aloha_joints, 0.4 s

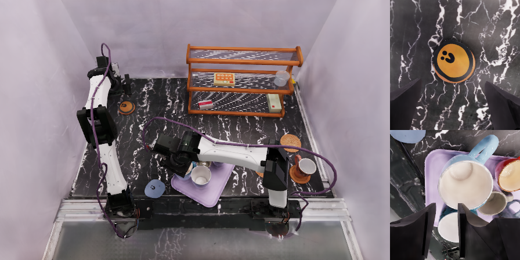R joints 74 108 99 -61 4 7, 123 80 145, 17 31 -94, 91 -42 2, 26. L joints 10 133 126 -52 0 -1, 538 410 107, 51 9 -86, 19 -98 0, 90. Camera -185 0 942, 52 3 -85, 0 -100 -3
[0.182, 2.329, 2.201, -0.901, 0.005, -0.010, 1.00, 1.293, 1.882, 1.723, -1.059, 0.073, 0.130, 0.29]

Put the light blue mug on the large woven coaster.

[0.184, 2.339, 2.205, -0.903, 0.011, -0.002, 1.00, 1.309, 1.900, 1.767, -1.037, 0.054, 0.087, 0.29]
